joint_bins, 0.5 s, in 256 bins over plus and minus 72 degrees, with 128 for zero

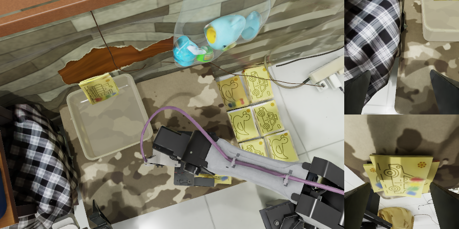R joints 48 108 73 -56 0 -21, 212 -96 44, -1 -1 -100, 93 -37 0, 87. L joints -55 22 15 -29 -53 -30, 196 251 120, 94 7 -35, 8 -100 0, 87. Camera 180 14 948, 20 -7 -98, -31 -95 0

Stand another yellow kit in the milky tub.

128 131 121 137 129 127 255 128 128 128 128 128 128 255
